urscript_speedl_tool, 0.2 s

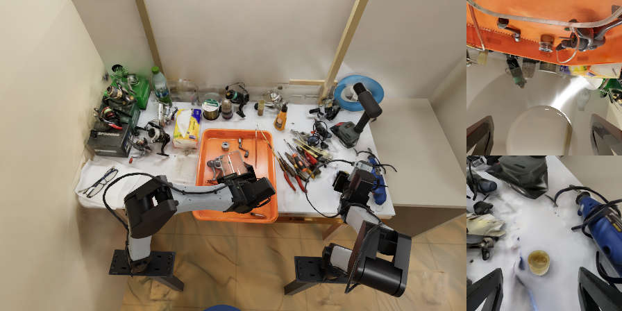R 437 878 455, 33 53 78, 92 0 -39, 64. L 4 830 459, -17 41 90, -95 19 -26, 81. Camera 960, 0 85 53, 100 0 0

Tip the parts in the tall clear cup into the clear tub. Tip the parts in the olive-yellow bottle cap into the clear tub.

speedl(in_tool([0.000, 0.000, 0.000, 0.00, 0.00, 0.00]), a=5) # right
rq_move(88) # right
speedl(in_tool([-0.001, 0.000, 0.002, -0.01, 0.03, -0.04]), a=5) # left
rq_move(55) # left
